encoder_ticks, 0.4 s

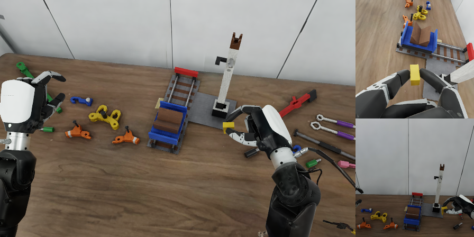R joints -21 -6 -10 -16 -48 25 54, 495 -135 129, 11 76 -64, 98 1 18, 12, tips -7 139 176, -4 172 170, -12 129 110, -34 125 105, -51 127 109. L joints -12 27 2 -7 52 4 3, 529 297 174, 68 -45 -58, 61 -9 79, 29, tips 53 131 170, 49 182 163, 41 132 105, 62 128 97, 78 128 96. Camera 170 -50 759, 46 6 -88, 12 -99 -1
1807,1977,1939,1870,1507,2337,2663,12,-7,139,176,-4,172,170,-12,129,110,-34,125,105,-51,127,109,1917,2353,2069,1971,2645,2097,2078,29,53,131,170,49,182,163,41,132,105,62,128,97,78,128,96

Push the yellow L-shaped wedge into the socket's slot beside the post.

1717,2019,1858,2013,1470,2333,2648,0,-7,139,176,-4,172,170,-12,129,110,-34,125,105,-51,127,109,1917,2353,2069,1971,2645,2097,2078,35,53,131,170,49,181,163,41,132,105,62,128,97,78,128,96
